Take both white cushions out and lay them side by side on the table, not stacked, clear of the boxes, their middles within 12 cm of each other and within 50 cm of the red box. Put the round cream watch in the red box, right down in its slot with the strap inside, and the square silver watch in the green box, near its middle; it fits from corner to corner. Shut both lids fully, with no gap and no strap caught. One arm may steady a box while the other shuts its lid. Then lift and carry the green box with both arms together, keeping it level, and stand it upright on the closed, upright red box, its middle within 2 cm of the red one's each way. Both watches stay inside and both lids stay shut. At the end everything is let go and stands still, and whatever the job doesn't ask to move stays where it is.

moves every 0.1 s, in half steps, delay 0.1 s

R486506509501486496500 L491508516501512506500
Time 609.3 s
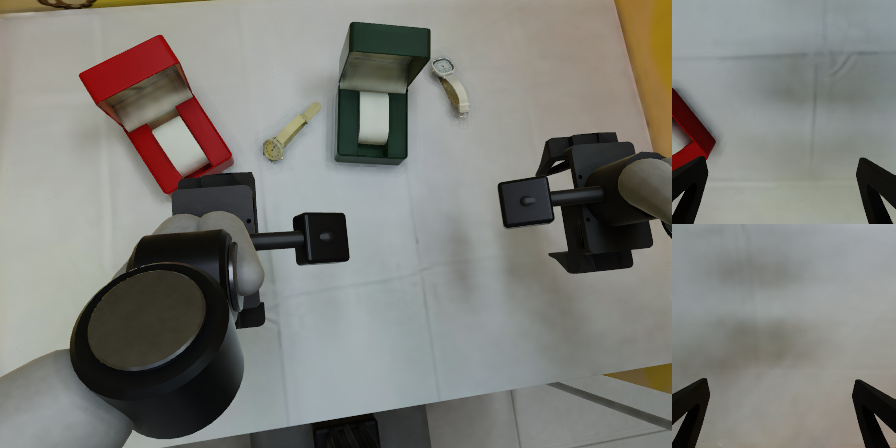C579 R576617269502600499490501600089e635530222 L489618258503600500509499400090e436531201

R472512517502472492500 L484514531500526512500
R449518531502454488500 L475520552500542518500
R436518542505444485500 L473522566504552521500
R430520545509440485500 L468522571507554524467
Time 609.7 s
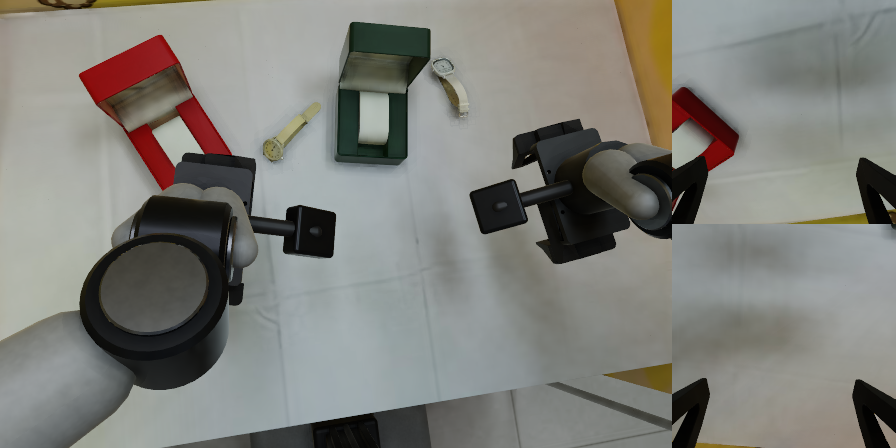C579 R571620274508600501469501595089e631532228 L484622265492600500487499401090e438532204

R428518543509440485500e444506556 L469522571507554524467e518498534
R431518541511440486467e445502552 L469520571510554522480e516498530
R430514545513440486467 L470516578514554521500
R426512542515440489482 L473518576517554518500
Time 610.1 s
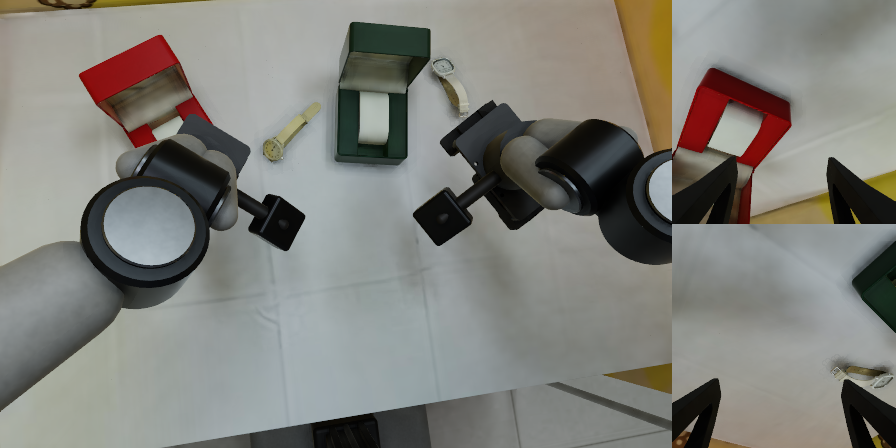C579 R560624282515598511437501578075e622534238 L476626277478597509455498411054e441532209

R429516539513440488500 L474528570517554518500
R429516539514438491500 L482532549514544513500
R428516543518440493500 L492530531511532506500
R431522541517440495500 L504522511504516501500
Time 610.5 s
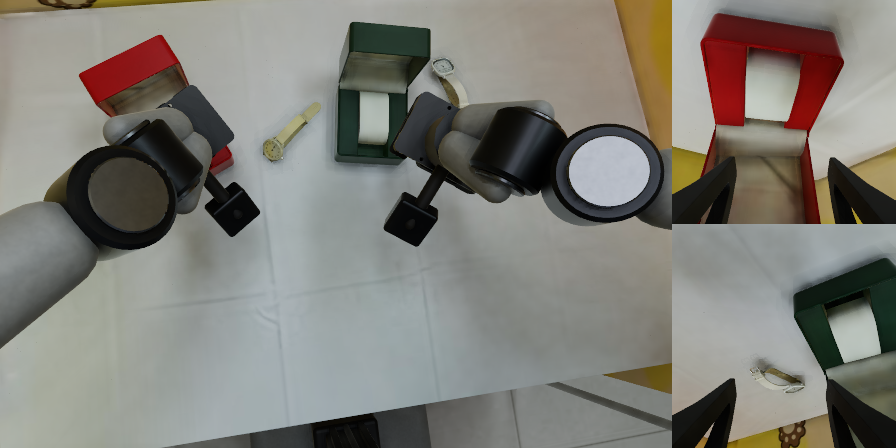C579 R545627292513595528409500541055e612537245 L469631292472591532424500434055e442534213

R435526542517440495500 L508510502
R456528534515452497500 L512502500
R473530523511464498500 L510500502
R488520508504482499500 L508500500
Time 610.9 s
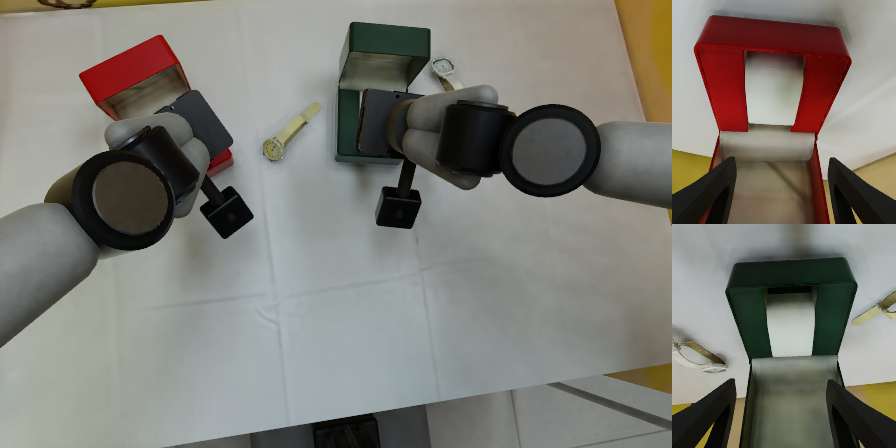C579 R535631300503591541400499509055e605539249 L468633293473590533422500438055e443535214

R495510497500494500500 L508500502
R495506493 L508500502
R495506493 L506502499
R495504493
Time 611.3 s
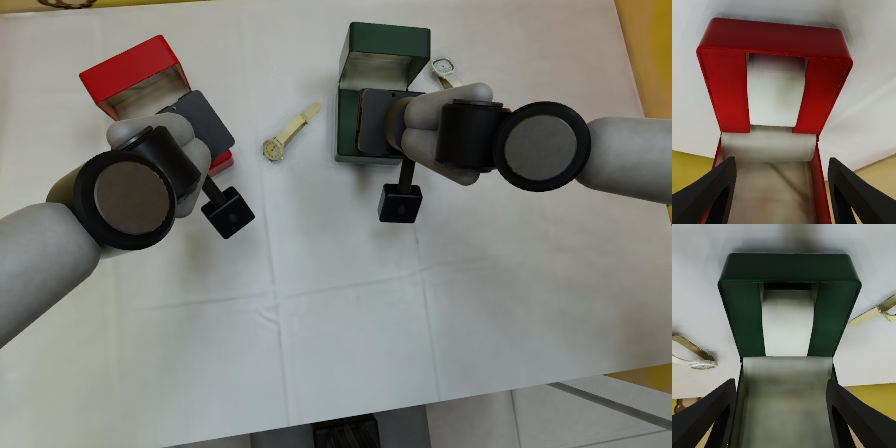C579 R534633302501590543400500502056e604539250 L469633293473590533422500438055e443535214

R495504493
R497504495
R496502497
hold
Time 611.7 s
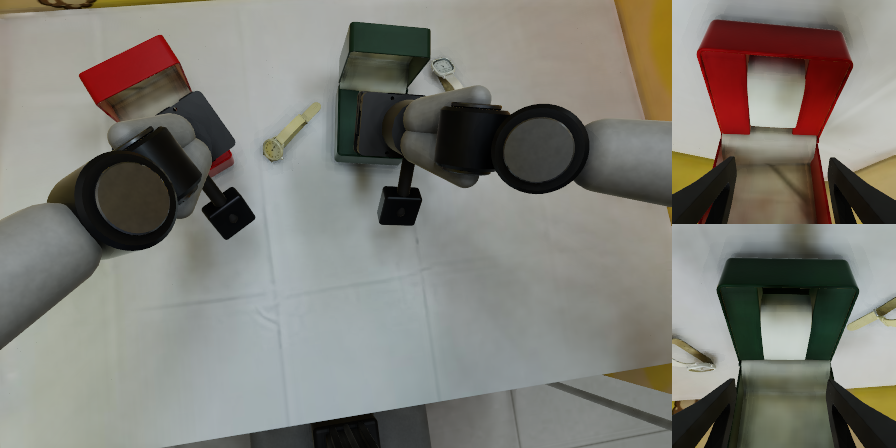C579 R534633302500590543400500501056e604540250 L469633293473590533422500438055e443535214

hold
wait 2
R499518516 L495518513500506500500
R500536533500502500500 L491536527500510500500
R500546543 L489548533500512500500
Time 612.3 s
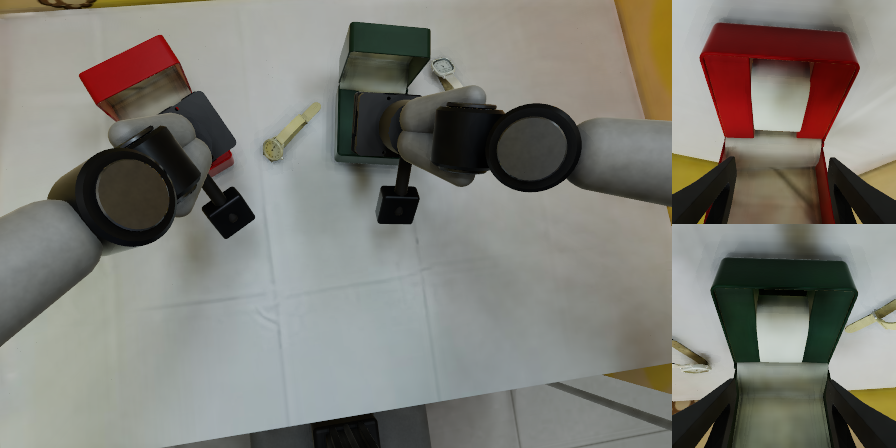C579 R533634302500590543400500500056e603540250 L469634293475591534420500439055e443536214

R493544546502504500500 L496550532500512500500
R488532528 L502542519500508500500
R490528508 L505532505
R493522503 L504524501
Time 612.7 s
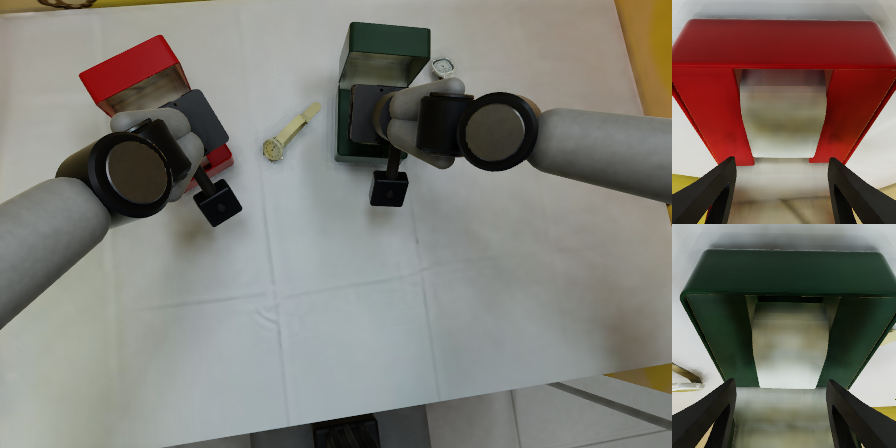C579 R534645309502590543400501502056e598548252 L467644299477591535417500445055e446543219

R501522506 L499522504
R503512507 L499512504
R499502504 L499506504
R502502502500502502474 L500506500500500500472
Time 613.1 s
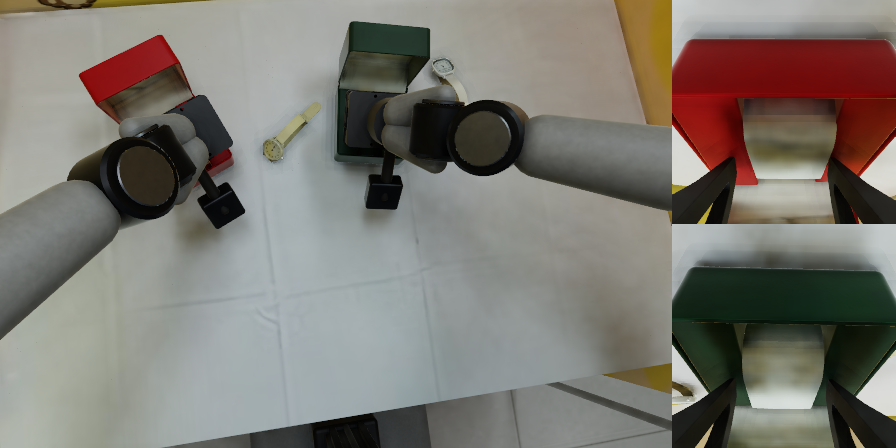C579 R533648309501590543400501501055e597550252 L467647299477591536416500446055e446545220

R502504502500502502474 L500508500500500500472
R502504502500502502485 L496506497500498502484
R503496505500504502495 L496504497
R505496503500504500495 L498504498
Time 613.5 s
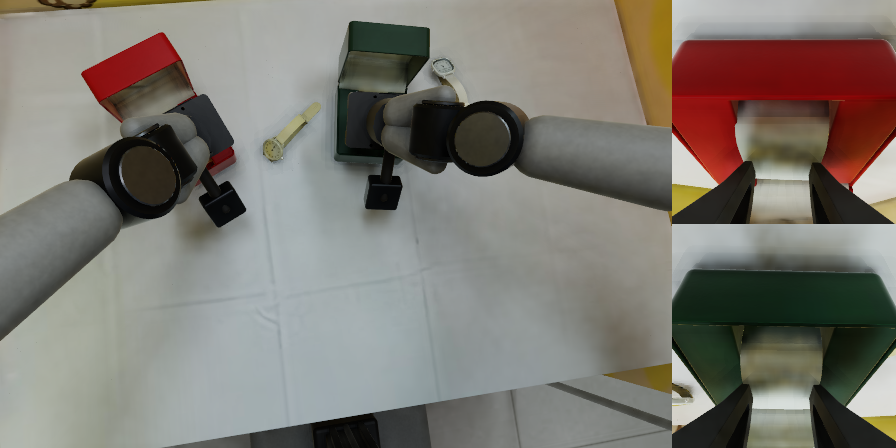C579 R533648309501590543400500501034e597550252 L468647299477590536416501446032e446545220

R505496505500504500495
R503496505500502500505 L498504498500500500506
R504498503
R507488504 L496494497
R507478504 L495484495
R508468502 L495472497
R509460506 L495462497
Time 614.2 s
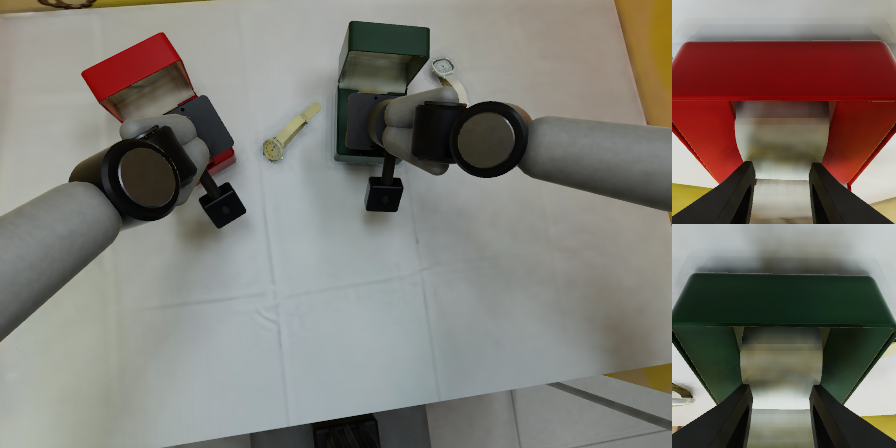C579 R533647308500591542400499501034e598549252 L468647299478591536416501446032e446544219

R507448505 L492446500
R506440501 L495438497
R505440495 L498442489
R506444489 L502448482
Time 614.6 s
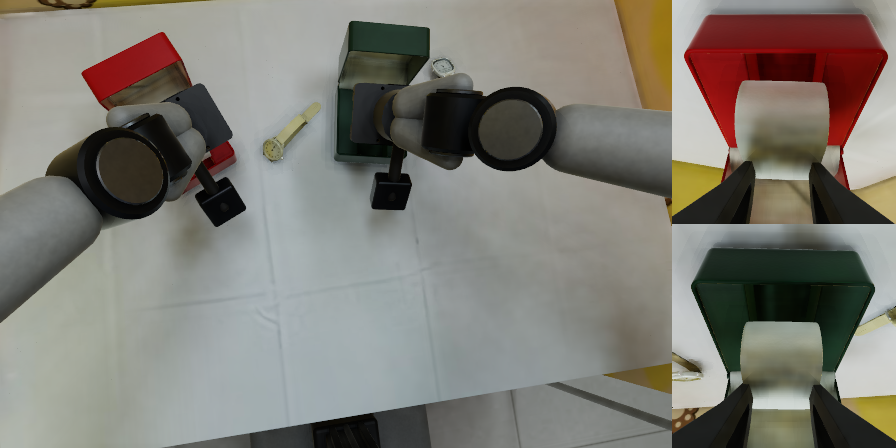C579 R533638307500591542400500501034e600544251 L469637298478591536416502446032e444539217

R507468493 L497472485
R509486504 L491488496
R509496508 L490496500
R507496505 L488496500
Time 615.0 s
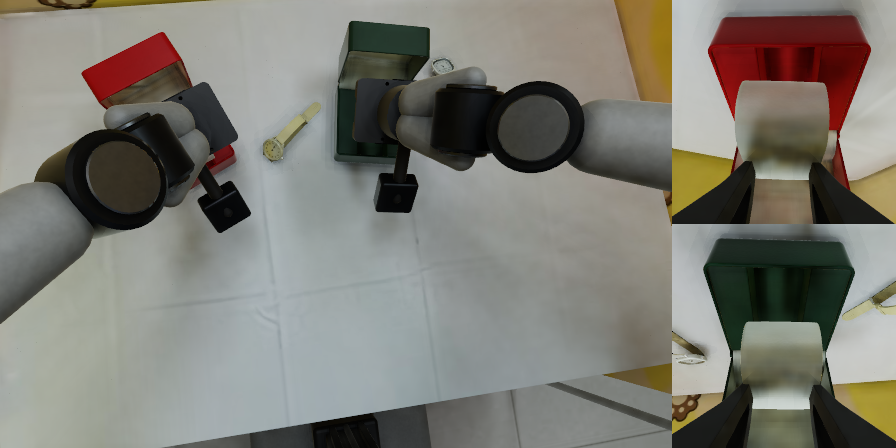C579 R532632305499590543400499500034e602540251 L471633296479591536415502447032e443535215

R507498505 L488496500
R509498506 L490496500
R507498504 L492496500
R505498503 L494496501
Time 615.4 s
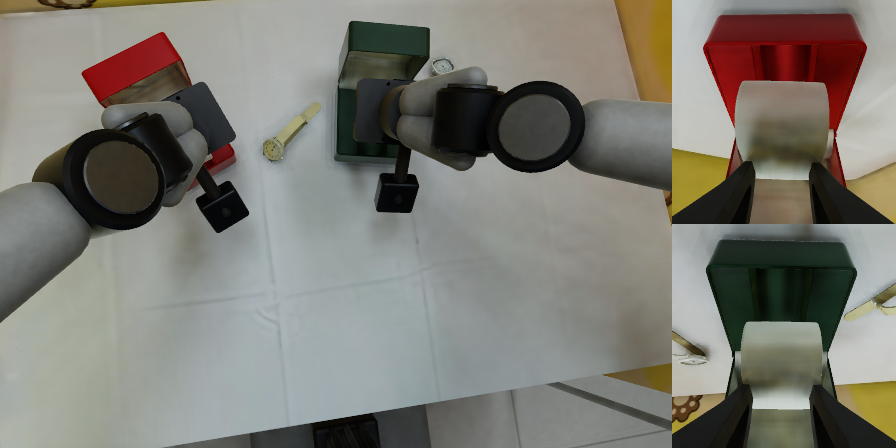C579 R533632305500591542400500501034e602540251 L470633296478591536416501446032e443535215

L496498499
hold
hold
hold
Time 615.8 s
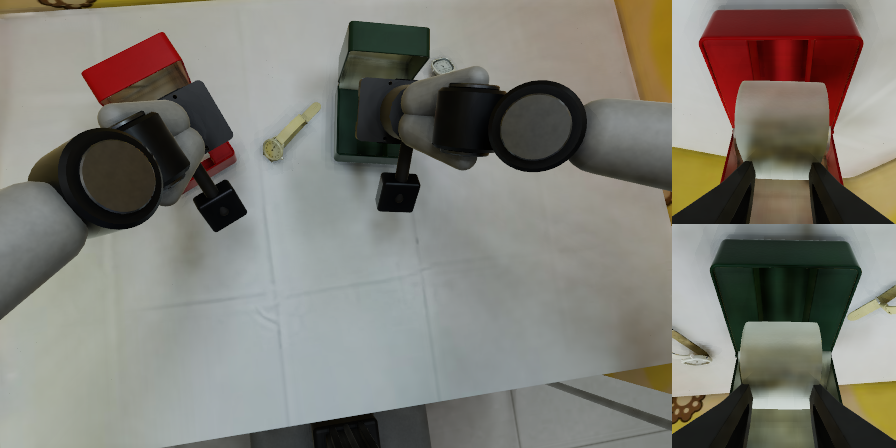C579 R533632305501591542400500502035e603539250 L469632296478591536416501446032e443535215

hold
R502498470500498500500
R502498441500494500500
R500508398498488500500
R503516380500488500500
R498528375500486500500
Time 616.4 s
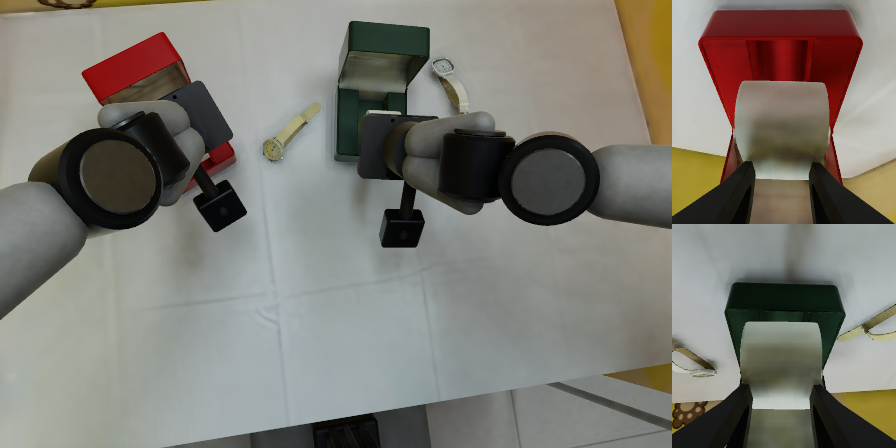C579 R533632295499591542400499499035e606538249 L469632296477591536416501446032e443535215

R491538382500486500500
R486552416502490500500
R484568436500490500500
R484558468500492502500
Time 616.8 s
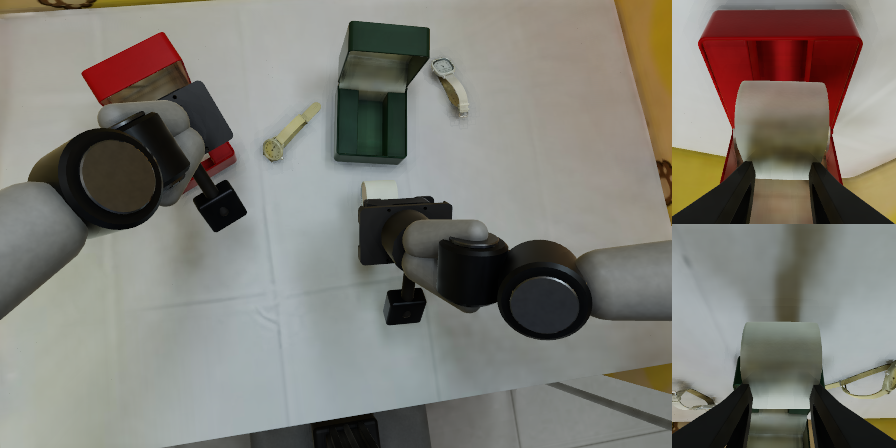C579 R534641273497590543400501492035e608541247 L469632296477591536416501446032e443535215

R489544485
R489522496
R489508494
R487504491500496502520
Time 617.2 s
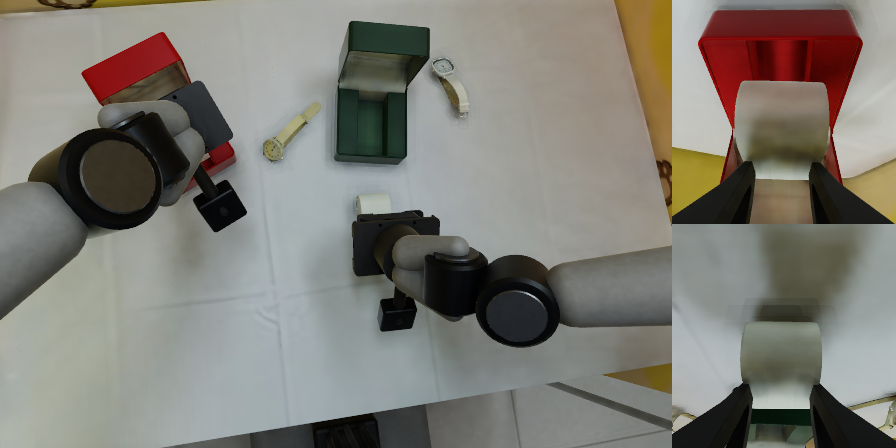C579 R534648271497590543400501491035e606547247 L469632296477591536416501446032e443535215

R487504491500496502520
R489478492500498502513
R491452492
R506448509489526502500
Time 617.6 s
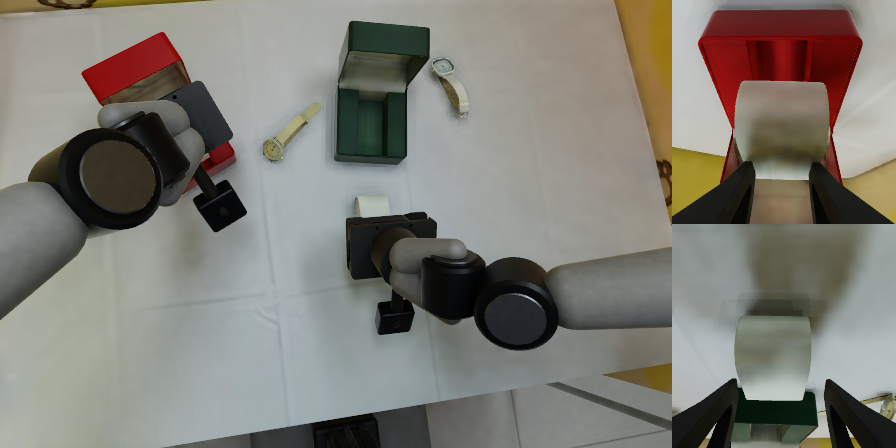C579 R532646269496590543401500490053e606547247 L469632296477591536416501446032e443535215

R527464530480554500500
R534480544477566504500 L524500480500508500500
R536496534475566505500 L549500461500516500500
R540506533472568509500 L580504438498526500500
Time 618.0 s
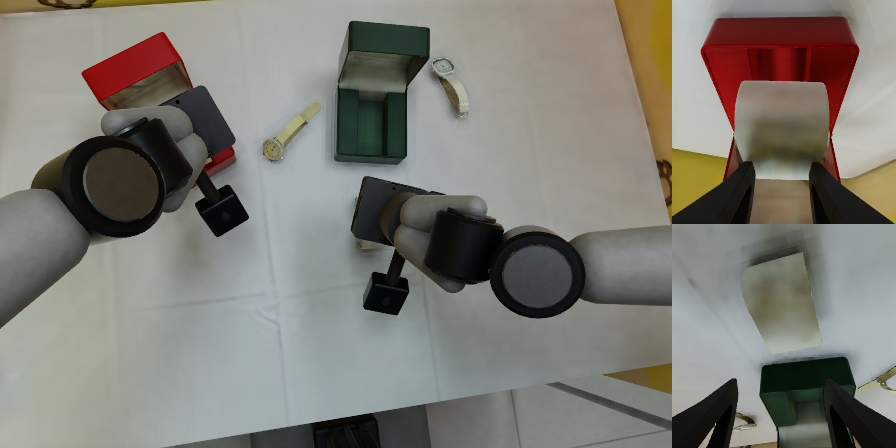C579 R535639275505594533402499520053e609544247 L470632295478590536416501446032e443534214

R540506543475572511500 L593506431500528500500
R540506545477572514483 L602512430502530500500
R539510538476568516483 L605520433500532500500
R537506540480568518491 L612524441500532498500
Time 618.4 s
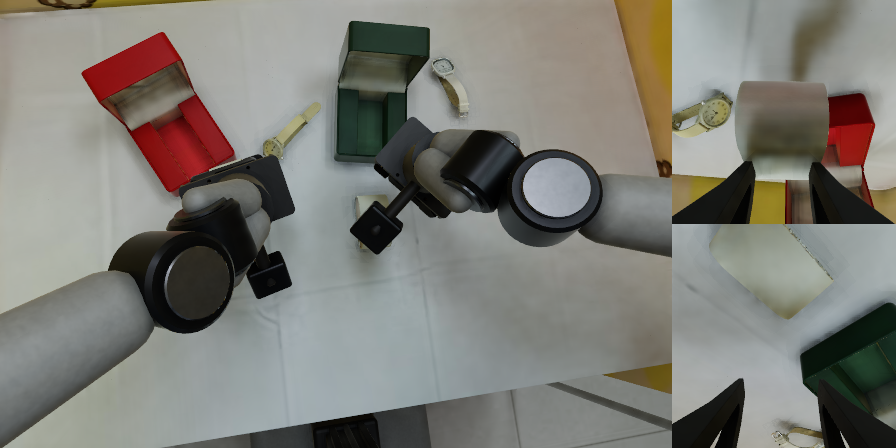C579 R542639284508599512424499565045e612549245 L487635280484591539407500463032e443534212

R537506542484570521500 L622528443500534498500
R534504544487570524500 L600544450500528498500
R534502545491570525500 L579556463500524498500
R532500545493570525500 L544552482500514498500
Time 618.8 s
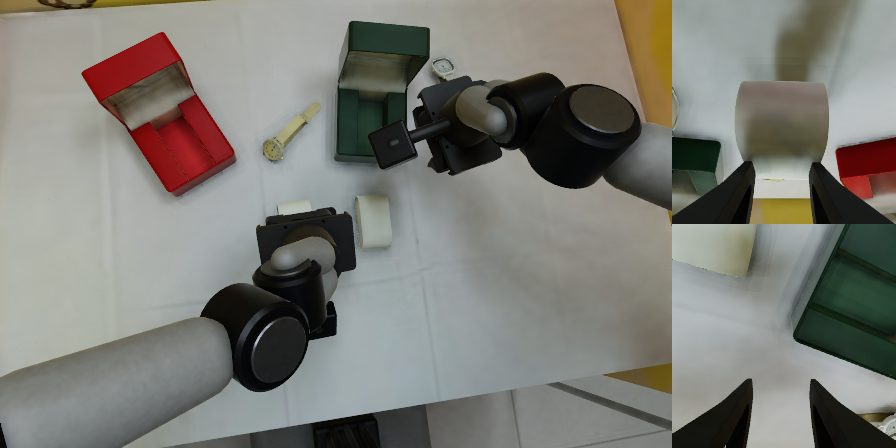C579 R549638294493600498470500595035e616556243 L508642269493590542401500485032e446540218

R530500545497568526500 L520546494
R528498544501568527500 L508524500
R526496542503568525500 L513508498
R522494543505568525500 L513502498499502496523
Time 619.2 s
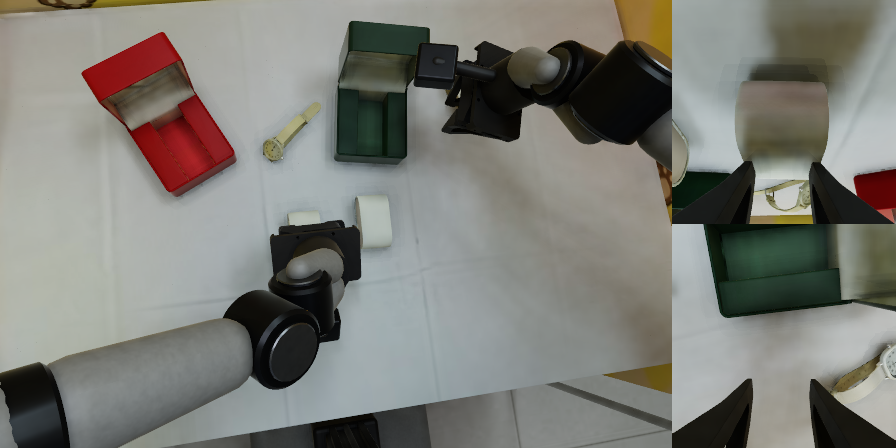C579 R556636306476597506521499598035e619565239 L510649267494590542401499488032e448546220

R518494544507568526500 L513502498499502496523
R510496543511566525500 L515474499500504498514
R504498542514566523500 L508446500500506498500
R504506542516566522500 L497436536500526500500
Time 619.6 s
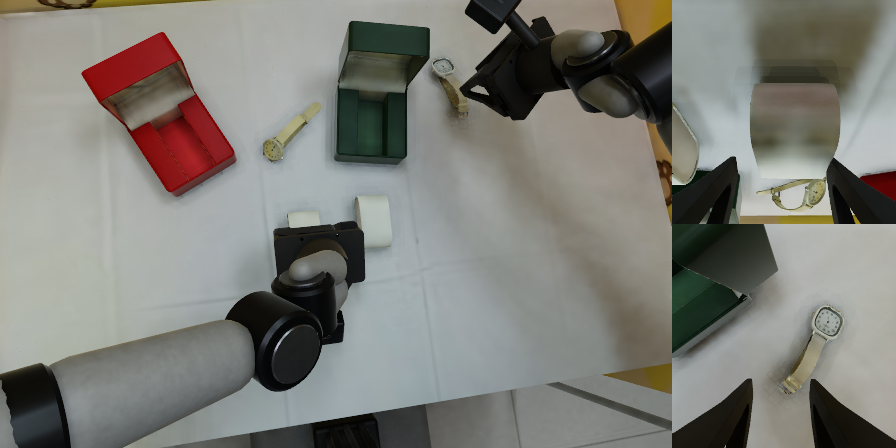C579 R563633318470591529566498575035e616581233 L513646266496591542401501490054e448545220

R502514541518566522500 L477450573502542502500
R494532521513546515500 L471464604504548501483
R491544504509526508500 L477476604502552500483
R495526503505512503500e483518484 L484480601502554500491
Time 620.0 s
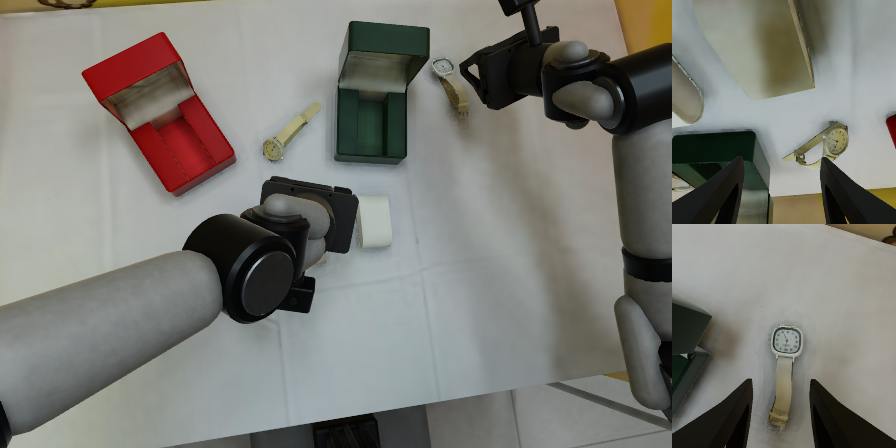C579 R564635324475584548589500546035e601599226 L510639277507591541401501515046e449536221

R504508503502506500500e501502496 L493474598502554500500
R505496505 L492474600502554500500
R504492509 L493480596500554498500
R505494507 L498512559500536498500
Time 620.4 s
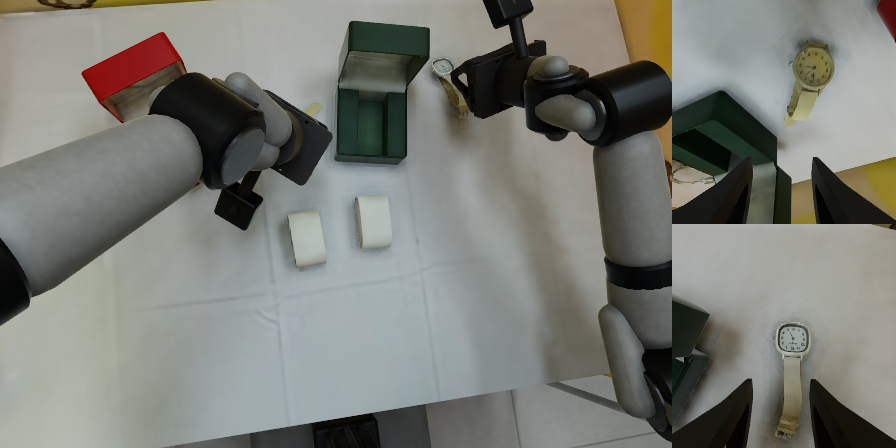C579 R563640324476583550591501542035e598601224 L505635299523591535417500556035e457535230

R505496505 L508540522500520500500
R504498503 L516540493496510497500
R504498503 L512520492496504497500
hold
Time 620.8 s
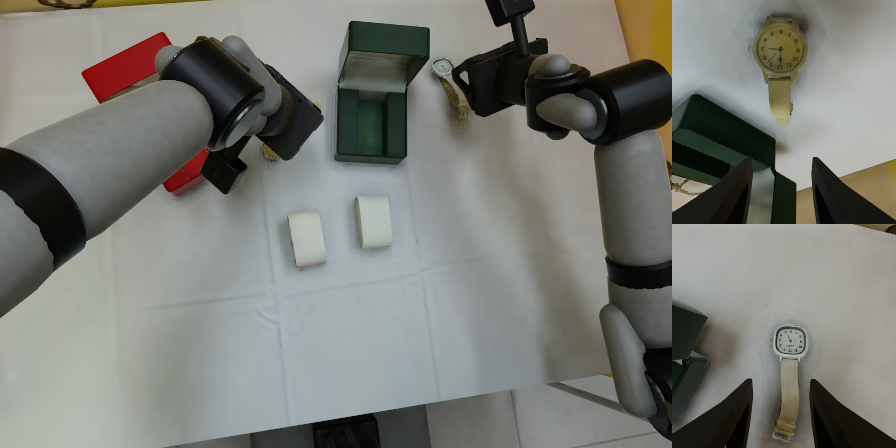C579 R563639324476583550591500542035e599601224 L505640304528591531425500566035e462540235

L502496502
L504496501
L504496503
L502496502
L502496500
